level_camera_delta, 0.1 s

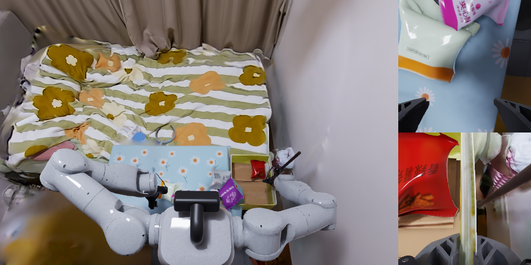R 434 1370 465, 2 90 43, 100 0 -4, 8. L -224 1197 319, 2 100 4, 10 4 -99, 61. Camera 1311, 0 86 50, 100 0 0

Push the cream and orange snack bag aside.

R500500500500500500492 L514491468497496494501
